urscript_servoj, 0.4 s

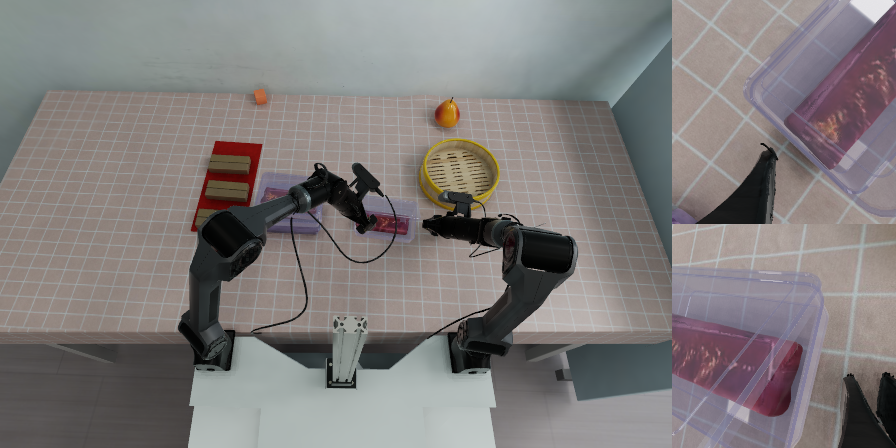R joints -10 99 -33 89 30 -90, 327 -238 31, 48 44 -76, 12 -89 -44, 14. L joints -43 113 -83 -11 41 17, 327 -44 85, 20 -37 -91, -81 -58 5, 93. Camera -183 18 999, 46 0 -89, 1 -100 1
servoj([-0.1706, 1.7258, -0.5754, 1.5605, 0.5316, -1.5780]) # right
rq_move(218) # right
servoj([-0.7489, 1.9705, -1.4492, -0.1848, 0.7117, 0.3010]) # left
rq_move(18) # left

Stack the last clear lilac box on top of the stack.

servoj([-0.1781, 1.7400, -0.5691, 1.5676, 0.5344, -1.5781]) # right
rq_move(220) # right
servoj([-0.8469, 1.9222, -1.3714, -0.0263, 0.6883, -0.2728]) # left
rq_move(13) # left
